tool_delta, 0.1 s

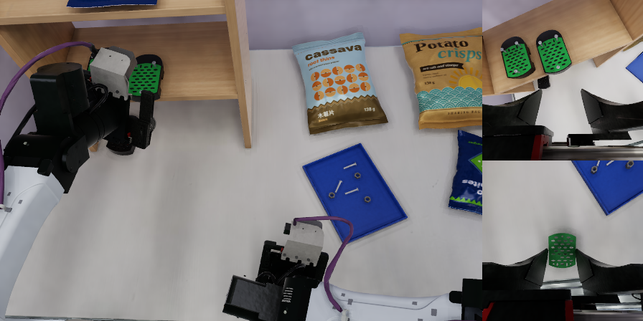R 26 796 172, 7 71 70, 97 11 -20, 60. L -254 612 423, 23 57 79, 93 10 -35, 84. Camera 852, -7 88 46, 100 8 0

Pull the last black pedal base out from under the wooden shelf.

R500500500500500500459 L476506482500507498501
